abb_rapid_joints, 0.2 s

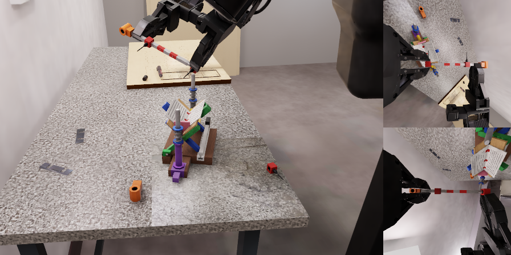R joints -107 -55 127 -89 30 -24 -26, 549 -97 303, 41 88 -25, -19 35 92, 10. L joints -109 45 -115 -139 140 1 52, 368 -20 254, 41 -42 -81, -40 -88 25, 20. Camera 242 755 499, 16 -86 -48, -98 -18 0
T_ROB_R: MoveAbsJ [-106.8,-54.9,126.6,-89.3,30.0,-23.7,-26.2], vmax, fine, tool0;
T_ROB_R: g_MoveTo 10.1;
T_ROB_L: MoveAbsJ [-108.9,45.0,-115.2,-139.0,139.7,0.5,52.3], vmax, fine, tool0;
T_ROB_L: g_MoveTo 19.8;

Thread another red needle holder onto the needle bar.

T_ROB_R: g_MoveTo 0.0;
T_ROB_L: MoveAbsJ [-109.2,44.4,-114.8,-137.9,140.3,1.1,51.9], vmax, fine, tool0;
T_ROB_L: g_MoveTo 0.0;
